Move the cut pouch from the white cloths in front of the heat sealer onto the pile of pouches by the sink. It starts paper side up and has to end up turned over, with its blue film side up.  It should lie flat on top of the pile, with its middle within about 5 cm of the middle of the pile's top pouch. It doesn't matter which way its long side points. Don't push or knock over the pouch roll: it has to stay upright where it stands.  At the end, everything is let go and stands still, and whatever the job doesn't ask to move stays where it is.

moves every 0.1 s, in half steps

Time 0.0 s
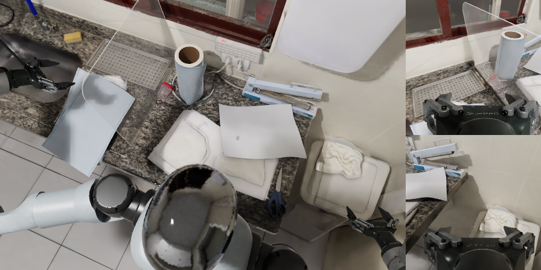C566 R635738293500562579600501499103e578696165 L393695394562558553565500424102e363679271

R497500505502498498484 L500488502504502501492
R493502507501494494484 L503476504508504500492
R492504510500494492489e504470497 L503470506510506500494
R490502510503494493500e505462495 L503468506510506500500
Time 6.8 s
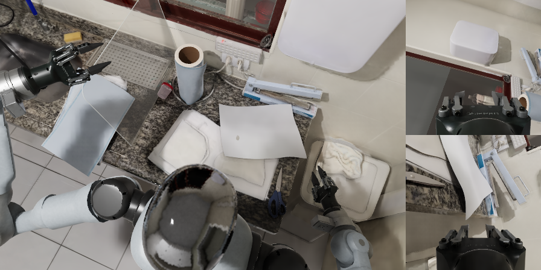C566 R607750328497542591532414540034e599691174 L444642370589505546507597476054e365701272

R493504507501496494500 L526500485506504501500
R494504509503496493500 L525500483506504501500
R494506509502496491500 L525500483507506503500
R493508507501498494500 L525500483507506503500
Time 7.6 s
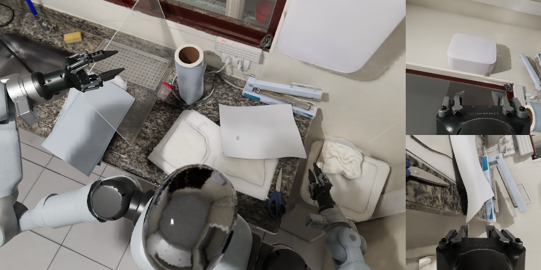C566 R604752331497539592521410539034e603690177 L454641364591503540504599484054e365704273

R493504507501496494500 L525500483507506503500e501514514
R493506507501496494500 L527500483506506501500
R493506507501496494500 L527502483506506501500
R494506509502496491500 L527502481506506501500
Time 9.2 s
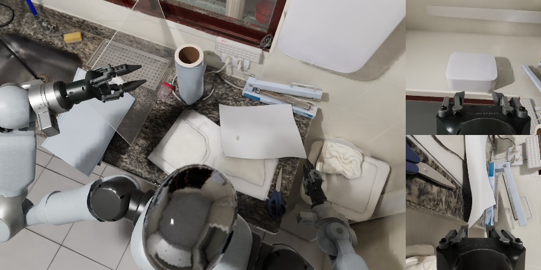C566 R600755335497536593504407537034e611689184 L468641354595500531501600496054e366708277

R498502502 L511502494
R497502505 L511500494502502502500
R497502505502498498500 L511500494
R497500505 L509500494502502500500
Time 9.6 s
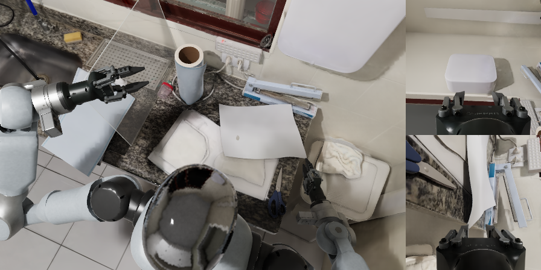C566 R600755336496536593502407536034e612689185 L470641353595500530500600497054e366708278

R498504502499500496500 L509498492504502501500
R498502502 L509500492
R493500503502498498500 L509500492502504500500
R494502503 L509500492
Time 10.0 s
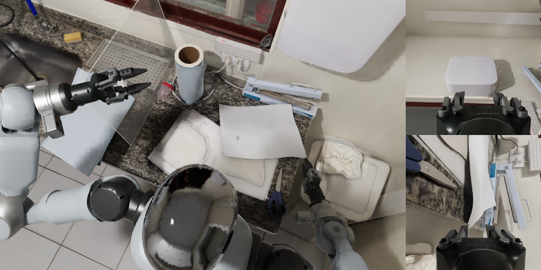C566 R599755337497536593500407536034e613689186 L472641352596500529500600499054e366708278

R496502503500498498500 L509500494502502500500
L507498495
L506500497
hold
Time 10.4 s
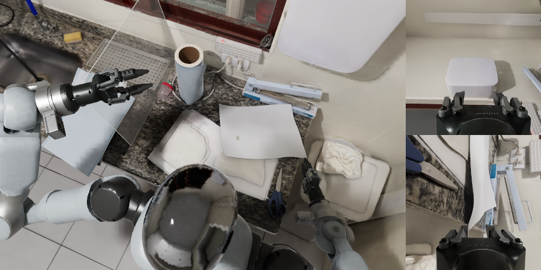C566 R599756337497536593499407536034e614689186 L473641351596500528500600499054e366708279

hold
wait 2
R500510508
R499520516
R496520513
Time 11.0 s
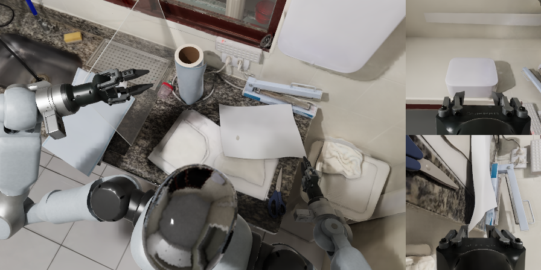C566 R599758339497536593499407536034e617688191 L473641351596500528500600500054e366708279

R497516515
R498514523
R497512519
R497510519
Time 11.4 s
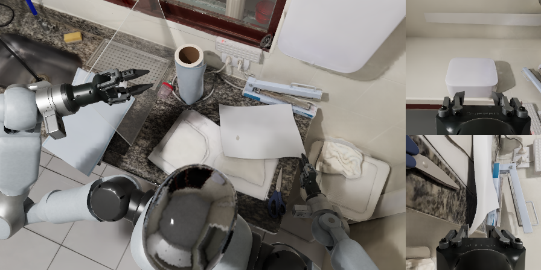C566 R599760343497536593499407536034e623686198 L473641351596500528500600500054e366708279

R498506521
R498504523
R497504519
R499502516
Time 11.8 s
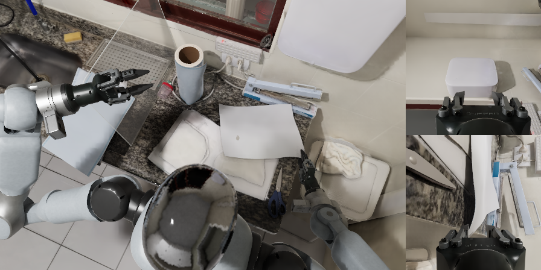C566 R598760347497536593499407536034e627684205 L473641351596500528500600500054e366708279

R499502516
R499502515
R498502509
R499492504514500499482
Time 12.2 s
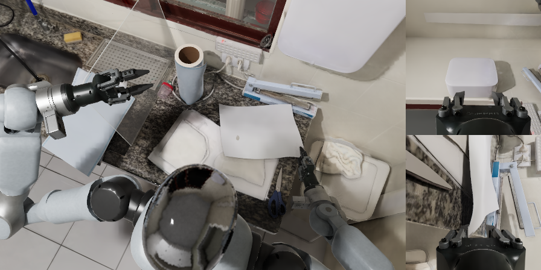C566 R598759350497533594498406533031e630682211 L473641351596500528500600500054e366708279

R502482502527500501482
R500490492523500502480
R501486494521500502489
R499486496516500501495
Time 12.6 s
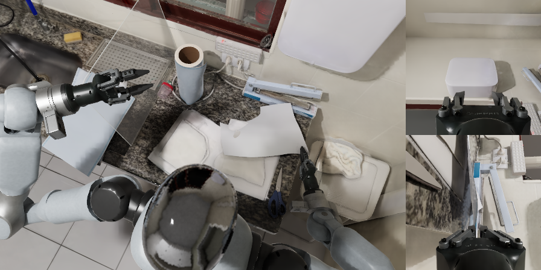C566 R598754350496515599499401515008e632681216 L473641351596500528500600500054e366708279

R501500496506500501492
R499504496500500500493
R500506498
R500506498
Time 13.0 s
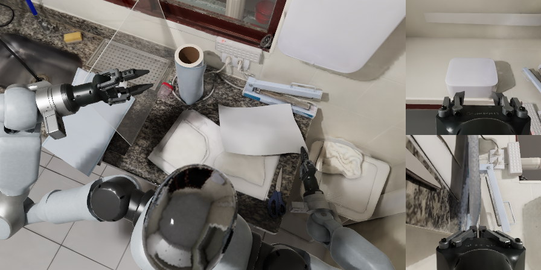C566 R598753350496513599499401513004e633681217 L473641351596500528500600500054e366708279

R499506496
R499508496
R500506498
R502506498
R502506498
R502504498
R502504498
R502504498
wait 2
R502490498502500502497
R501478496506500501497
R500466498508500500497
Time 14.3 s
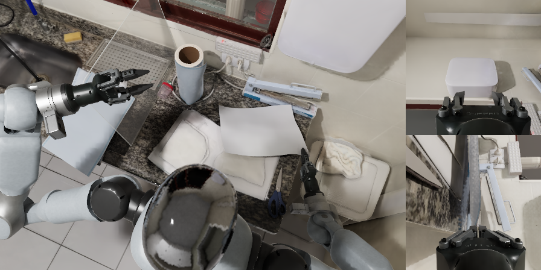C566 R599753349496513599500401513004e632681214 L473641351596500528500600500054e366708279

R496458501510500500497
R492452501510498500497
R488454500508496500497
R488452500508496500497
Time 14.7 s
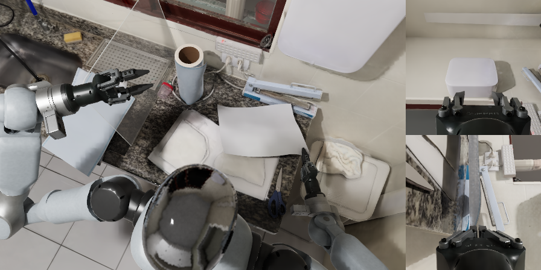C566 R597748348495511599500401511004e628683207 L473641351596500528500600500054e366708279

R486452501508496500497
R486452501508496499497
R484452499508496499497
R485452499508496500497
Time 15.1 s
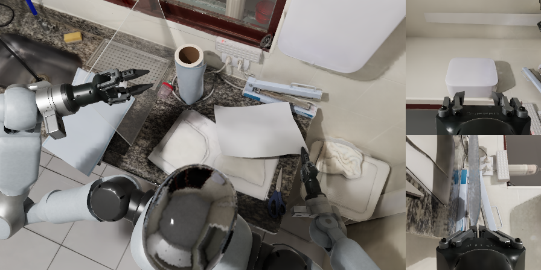C566 R595743346492510599499400510004e625685201 L473641351596500528500600500054e366708279

R485456499508496500497
R488456500508496499497
R486456501508496499497
R485454499508496500497
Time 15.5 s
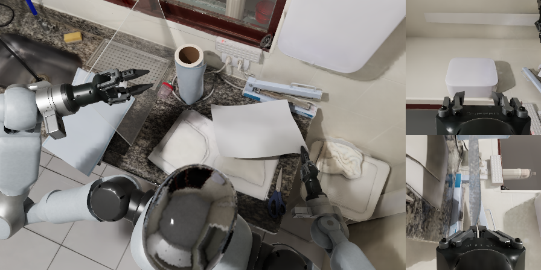C566 R592738345489507599500400507004e621686195 L473641351596500528500600500054e366708279

R484454499506496501497
R485454499506496499497
R484452499508496499497
R485454499508496500497
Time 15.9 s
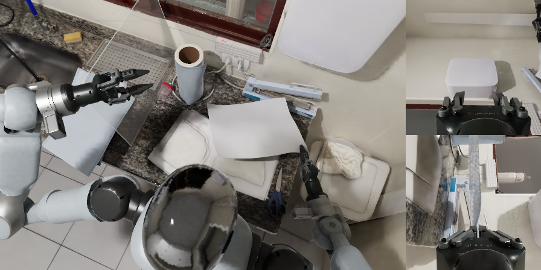C566 R590733344487506599500400506004e618687191 L473641351596500528500600500054e366708279

R485458499506496501497
R488458500506496499497
R486454501508496499497
R486454501508496499497
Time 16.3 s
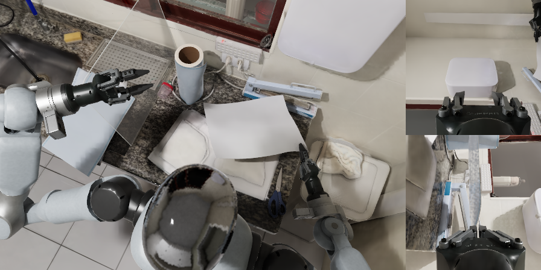C566 R587727344485505599500400505004e614688187 L473641351596500528500600500054e366708279

R484456499506496499497
R484454499506496499497
R484454499506494501497
R486454501506494501497
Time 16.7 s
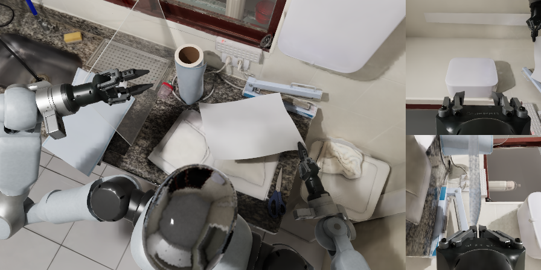C566 R585722343482504598500400504004e612689185 L473641351596500528500600500054e366708279

R488458500506496499497
R486456503508496499497
R486454503508496499497
R486454503506496499497
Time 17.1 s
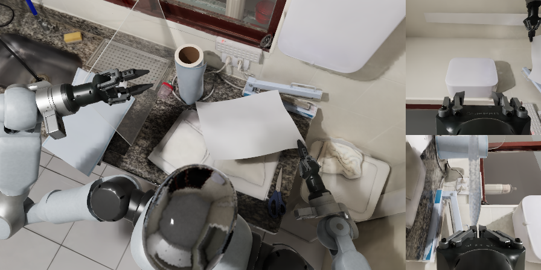C566 R582717343479503598501400503004e610690183 L473641351596500528500600500054e366708279

R484452503506496499497
R484452503506496499497
R484454503506496499497
R484454503508496499497
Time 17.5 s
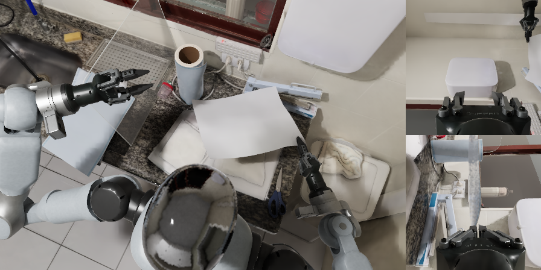C566 R580711343477502597501400503004e609690182 L473641351596500528500600500054e366708279

R486456503506496499497
R486456503506496499497
R487454505506496497497
R485454505506496497497
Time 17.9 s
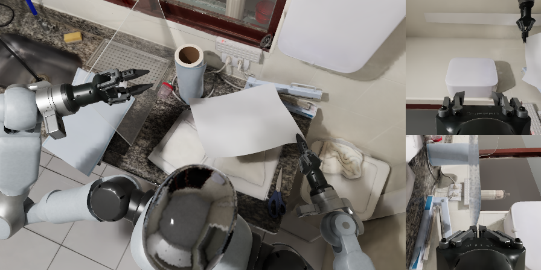C566 R578706344475502597501400503004e609691182 L473641351596500528500600500054e366708279

R485452505506496499497
R483454505506494499497
R483454505506494497497
R483456505506496497497
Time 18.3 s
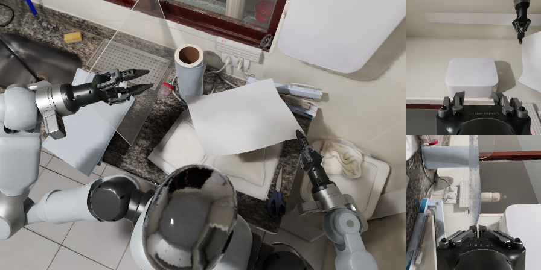C566 R577701345473502596501400502004e610692183 L473641351596500528500600500054e366708279

R483456505506496499497
R483458505506494499497
R483456505506494497497
R485456507504496497497
